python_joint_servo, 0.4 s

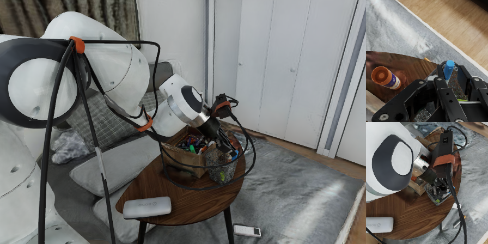R joints 0 -6 -3 -132 -53 140 -86, 576 -113 128, 34 -53 -78, -84 -55 1, 26. Camera -38 -365 586, 71 54 -46, 59 -81 -5
arm.servo_j([0.008, -0.111, -0.058, -2.308, -0.933, 2.448, -1.503])
arm.gripper.move(0.026)

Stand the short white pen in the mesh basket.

arm.servo_j([0.056, -0.191, -0.033, -2.214, -0.697, 2.274, -1.376])
